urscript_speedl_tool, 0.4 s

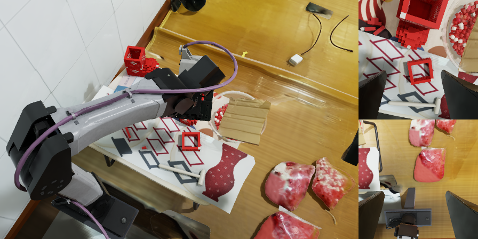R 362 488 155, 24 86 45, 89 0 -46, 87. L 33 672 362, 13 84 52, 99 -6 -15, 76. Camera 800, 1 89 45, 100 -1 0

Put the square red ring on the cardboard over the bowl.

speedl(in_tool([0.000, 0.000, 0.000, 0.00, 0.00, 0.00]), a=5) # right
rq_move(0) # right
speedl(in_tool([-0.092, 0.036, 0.040, 0.01, 0.12, -0.15]), a=5) # left
rq_move(35) # left
